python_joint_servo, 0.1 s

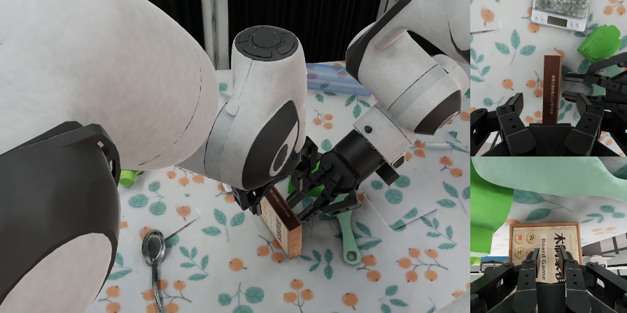R joints -6 21 1 -137 50 111 -23, 368 -123 63, -35 76 -55, -91 -41 3, 26. L joints 51 -4 -94 -146 -13 151 -103, 350 -75 133, 4 -10 -99, 43 -90 11, 68. Camera -120 40 858, 61 -6 -79, -11 -99 0
right.servo_j([-0.110, 0.374, 0.024, -2.384, 0.879, 1.935, -0.401])
right.gripper.move(0.026)
left.servo_j([0.888, -0.066, -1.641, -2.542, -0.224, 2.633, -1.794])
left.gripper.move(0.068)

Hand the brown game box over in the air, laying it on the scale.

right.servo_j([-0.109, 0.386, 0.027, -2.378, 0.900, 1.937, -0.423])
right.gripper.move(0.025)
left.servo_j([0.906, -0.057, -1.658, -2.539, -0.203, 2.634, -1.768])
